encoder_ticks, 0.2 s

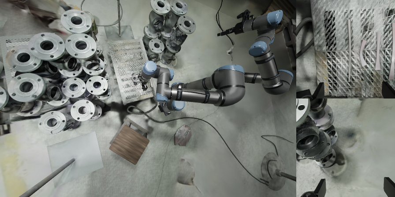R joints -72 -54 -112 -78 82 16, 376 -316 594, 47 0 -88, 0 -100 -1, 87. L joints -36 -73 -124 -73 90 -22, 313 467 362, 0 0 -100, 97 -25 0, 87. Camera 139 709 1172, 4 -27 -96, -47 -85 22
1233,1437,778,1166,2977,2234,87,1642,1213,633,1221,3073,1800,87

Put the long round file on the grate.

done
